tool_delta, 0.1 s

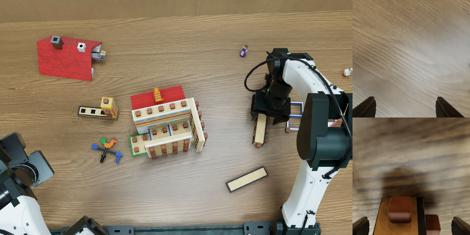R 280 882 312, -6 97 -25, 98 0 -22, 65. L -348 734 131, -22 91 36, 84 -1 54, 46. Camera 906, 0 94 34, 100 0 0

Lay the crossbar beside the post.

R500500500500500500496 L500500500500500500501
